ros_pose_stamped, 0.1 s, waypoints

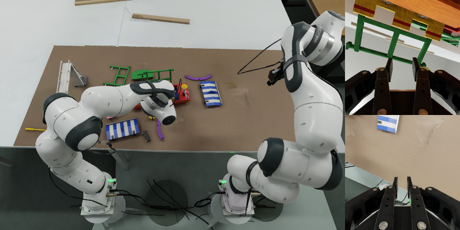R 389 -478 349, -6 20 -98, 37 -90 -21, 19. L 548 73 132, 92 22 -34, -32 91 -28, 36. Camera -189 -7 1126, 46 -1 -89, 0 -100 2
right_pose: {position: {x: 0.3886, y: -0.4777, z: 0.3491}, orientation: {x: -0.976, y: -0.192, z: 0.012, w: 0.104}}
right_gripper: {position: 0.0193}
left_pose: {position: {x: 0.5478, y: 0.0728, z: 0.1317}, orientation: {x: -0.216, y: 0.789, z: -0.020, w: 0.575}}
left_gripper: {position: 0.0359}

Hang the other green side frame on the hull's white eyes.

right_pose: {position: {x: 0.3877, y: -0.4773, z: 0.3500}, orientation: {x: -0.976, y: -0.192, z: 0.013, w: 0.103}}
right_gripper: {position: 0.0190}
left_pose: {position: {x: 0.5224, y: 0.0972, z: 0.1481}, orientation: {x: -0.364, y: 0.747, z: -0.055, w: 0.554}}
left_gripper: {position: 0.0356}
